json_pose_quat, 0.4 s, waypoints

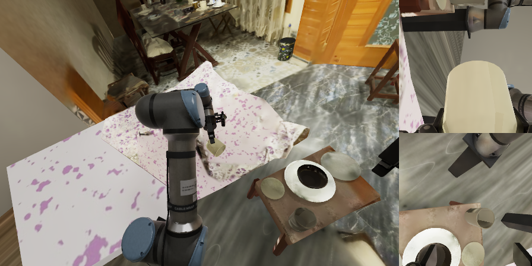R 384 -262 352, -37 16 -91, -61 70 37, 87. L 460 252 127, -86 -49 -14, -12 -8 99, 73. Camera 70 2 785, 51 41 -75, 41 -89 -20
{"right": {"position": [0.384, -0.262, 0.352], "rotation": [0.146, 0.360, -0.909, -0.148], "gripper": 0.087}, "left": {"position": [0.460, 0.252, 0.127], "rotation": [0.564, 0.657, -0.374, -0.333], "gripper": 0.073}}

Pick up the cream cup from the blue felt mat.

{"right": {"gripper": 0.088}, "left": {"position": [0.500, 0.176, 0.193], "rotation": [0.783, 0.524, -0.277, -0.191], "gripper": 0.034}}
